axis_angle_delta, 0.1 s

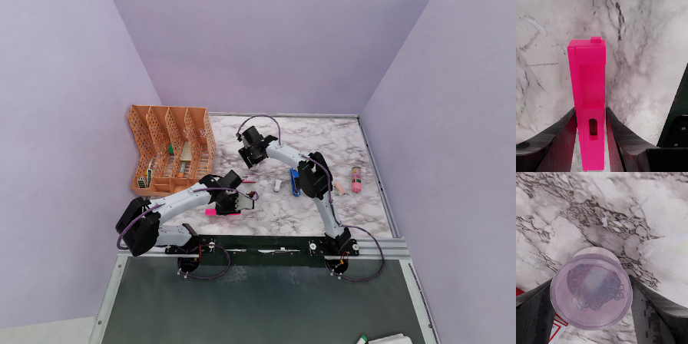R 404 48 35, 39 30 -87, 62 -79 0, 60. L 139 159 45, 0 -26 -97, -100 -4 0, 24. Camera -180 34 939, 50 -1 -86, 1 -100 2

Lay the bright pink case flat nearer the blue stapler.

right position: 1.2 -3.3 4.3; rotation: 0.43 -0.53 -0.73 4.7; gripper: 4.9
left position: 1.2 -1.9 0.6; rotation: 0.01 -0.05 1.00 10.4; gripper: 1.3
